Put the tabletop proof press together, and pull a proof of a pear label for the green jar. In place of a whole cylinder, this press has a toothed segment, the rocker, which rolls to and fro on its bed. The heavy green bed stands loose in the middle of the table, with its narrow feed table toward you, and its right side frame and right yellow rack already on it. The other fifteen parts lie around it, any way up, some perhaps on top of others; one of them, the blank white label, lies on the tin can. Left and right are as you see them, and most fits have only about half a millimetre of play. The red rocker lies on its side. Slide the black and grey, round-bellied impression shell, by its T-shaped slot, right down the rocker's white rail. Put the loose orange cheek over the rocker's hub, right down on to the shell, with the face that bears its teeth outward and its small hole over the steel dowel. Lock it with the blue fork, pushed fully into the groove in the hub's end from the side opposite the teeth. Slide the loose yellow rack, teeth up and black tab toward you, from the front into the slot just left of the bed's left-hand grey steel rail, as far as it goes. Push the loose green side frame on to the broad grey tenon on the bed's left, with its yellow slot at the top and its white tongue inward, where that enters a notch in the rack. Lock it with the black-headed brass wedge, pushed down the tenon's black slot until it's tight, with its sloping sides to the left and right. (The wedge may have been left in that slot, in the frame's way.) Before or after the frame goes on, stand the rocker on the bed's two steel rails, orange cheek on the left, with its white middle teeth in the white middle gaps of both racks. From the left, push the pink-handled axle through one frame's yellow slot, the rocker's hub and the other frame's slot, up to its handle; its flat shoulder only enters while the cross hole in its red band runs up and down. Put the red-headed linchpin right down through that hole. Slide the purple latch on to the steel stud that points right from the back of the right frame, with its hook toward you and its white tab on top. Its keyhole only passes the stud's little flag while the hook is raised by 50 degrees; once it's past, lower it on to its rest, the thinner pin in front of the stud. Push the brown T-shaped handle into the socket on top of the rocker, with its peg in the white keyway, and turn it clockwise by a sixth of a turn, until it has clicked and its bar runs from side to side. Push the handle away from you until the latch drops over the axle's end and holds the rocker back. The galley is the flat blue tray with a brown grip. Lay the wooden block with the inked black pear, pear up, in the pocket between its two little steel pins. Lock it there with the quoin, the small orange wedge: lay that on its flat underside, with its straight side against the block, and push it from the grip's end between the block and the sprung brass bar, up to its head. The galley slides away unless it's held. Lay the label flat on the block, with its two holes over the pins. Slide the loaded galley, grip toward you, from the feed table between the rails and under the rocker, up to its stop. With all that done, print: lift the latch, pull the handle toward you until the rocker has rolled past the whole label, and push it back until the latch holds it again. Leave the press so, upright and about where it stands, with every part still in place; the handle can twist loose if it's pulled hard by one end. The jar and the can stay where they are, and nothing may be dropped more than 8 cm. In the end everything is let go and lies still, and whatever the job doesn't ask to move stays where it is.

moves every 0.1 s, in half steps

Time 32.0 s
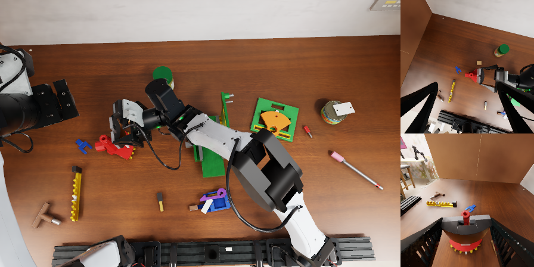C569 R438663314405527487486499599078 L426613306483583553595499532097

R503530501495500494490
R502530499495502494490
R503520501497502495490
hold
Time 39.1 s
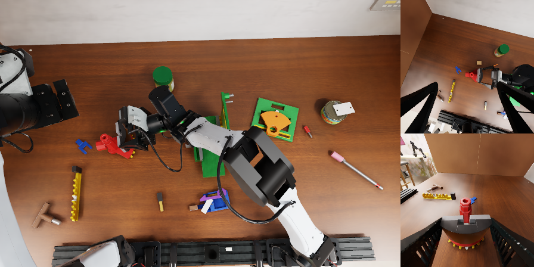C569 R439674315405530487486501599078 L426613306483583553595499532097

R489470505503498507500
R491472504503498507500
R491472504503498505500
R492472502503498505500
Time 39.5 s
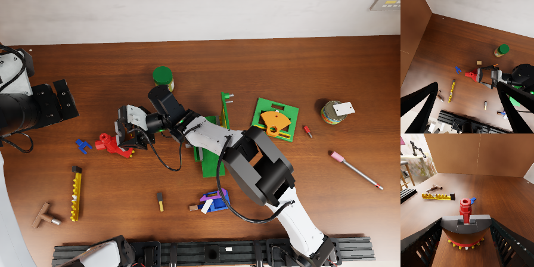C569 R438673315405529487486500599078 L426613306483583553595499532097

R494476501503498505500
R496484497
R498486496
R498486496
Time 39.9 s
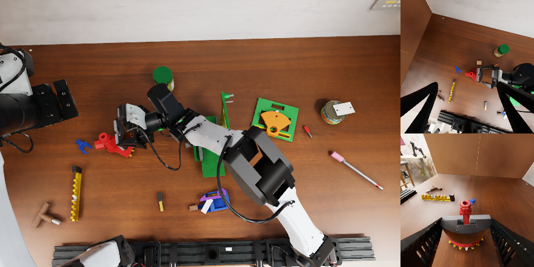C569 R438672316405529487486500599078 L426613306483583553595499532097

R498486496
R498488496
R499488498
R499490498
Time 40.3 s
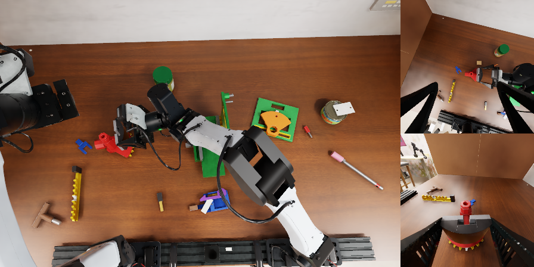C569 R438672316405528487486500599078 L426613306483583553595499532097

R499490498
R499492498
R499492498
R499492498
R499492498
R499492498
R500492500
R500492500
R500492500
R500494500
R500494500
R500494500
R500494500
R500494500
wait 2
